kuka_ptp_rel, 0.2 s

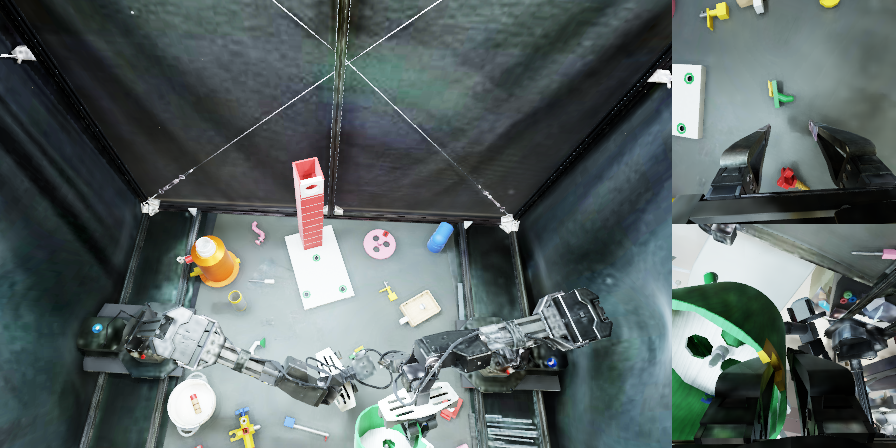R joints 15 -11 3 36 87 87, -219 -181 322, -60 -3 -80, 28 -94 -18, 4. L joints -16 31 -6 33 53 -61, -61 -59 53, 35 -36 -87, -87 -47 -15, 55. Camera -207 7 1226, 44 -2 -90, 4 -100 4

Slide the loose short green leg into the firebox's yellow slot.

R: GRIP(0.0)
L: PTP_REL {A1 0.48, A2 0.59, A3 -0.75, A4 0.18, A5 0.13, A6 -0.17}
